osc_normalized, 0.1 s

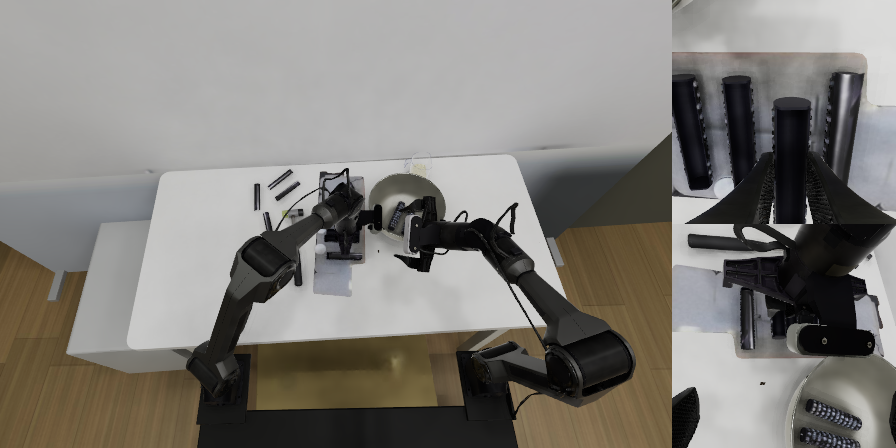R 281 -120 222, 42 59 -69, 90 -14 42, 99. L 355 4 65, 8 0 -100, -100 6 -8, 20. Camera -131 38 1007, 49 -1 -87, -3 -100 -1

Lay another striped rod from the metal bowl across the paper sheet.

[-0.004, 0.001, -0.001, 0.000, 0.000, 0.000, -1.00, 0.000, -0.009, -0.050, -0.002, 0.001, 0.005, 0.72]
